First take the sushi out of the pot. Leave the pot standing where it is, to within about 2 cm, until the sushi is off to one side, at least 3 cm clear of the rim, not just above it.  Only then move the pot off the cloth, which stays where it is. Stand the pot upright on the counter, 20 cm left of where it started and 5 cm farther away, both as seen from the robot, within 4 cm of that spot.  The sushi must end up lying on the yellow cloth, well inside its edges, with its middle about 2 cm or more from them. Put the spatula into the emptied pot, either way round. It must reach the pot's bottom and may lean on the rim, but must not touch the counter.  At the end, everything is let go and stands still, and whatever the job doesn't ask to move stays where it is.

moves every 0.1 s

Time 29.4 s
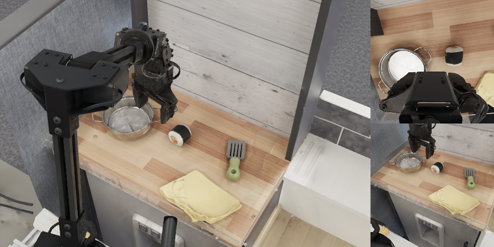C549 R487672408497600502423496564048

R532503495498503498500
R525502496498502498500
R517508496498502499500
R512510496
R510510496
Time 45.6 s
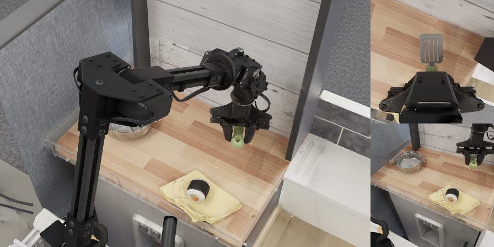C549 R521673396502600505401501516021

R461499514506501499490
R462499515507501499490
R462499514507501499490
R462499514507501499490
R461499513506501499490
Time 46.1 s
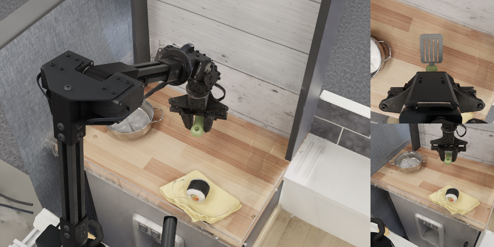C549 R504674402504599513402501521021

R463499512506501499490
R463499513506500499490
R462499513506500499490
R462499513506500498490
R462501512506500498490
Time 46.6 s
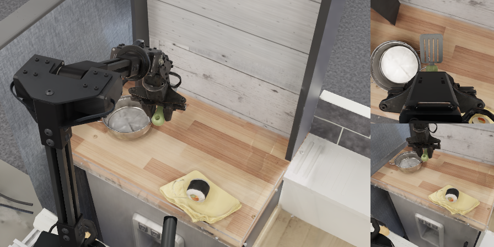C549 R487674409507597521404501527021

R461504512506500499490
R463506511506499499490
R476504506504498499490
R485511503502499500490
R488516504503501500490
